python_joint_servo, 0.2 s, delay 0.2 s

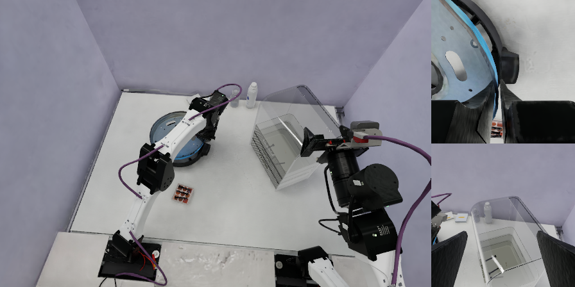R joints 19 47 70 -17 11 -3, 278 -246 452, 99 12 10, 12 -99 5, 86. L joints -30 138 134 -70 -13 -17, 449 88 93, 34 8 -94, -16 -98 -14, 6. Camera -83 4 943, 52 4 -86, 8 -100 1
right.servo_j([0.327, 0.813, 1.217, -0.304, 0.183, -0.053])
right.gripper.move(0.086)
left.servo_j([-0.523, 2.404, 2.343, -1.229, -0.234, -0.291])
left.gripper.move(0.006)

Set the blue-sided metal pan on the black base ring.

left.servo_j([-0.524, 2.416, 2.358, -1.240, -0.232, -0.285])
left.gripper.move(0.000)
